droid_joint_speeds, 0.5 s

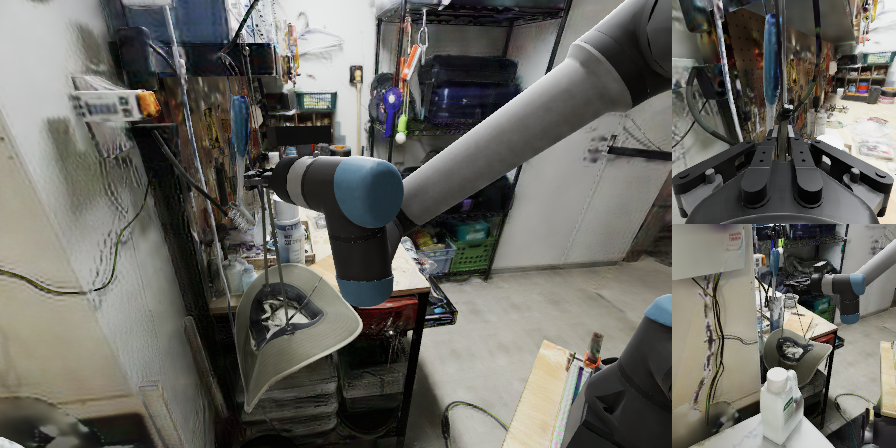R joints -157 -68 111 -213 -119 9, 617 275 358, 98 -12 -15, -13 -99 -7, 9. Camera 152 552 511, 63 -64 -44, -71 -70 -1

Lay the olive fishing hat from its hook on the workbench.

[0.07, -0.14, 0.04, 0.11, -0.07, 0.01, 1.00]
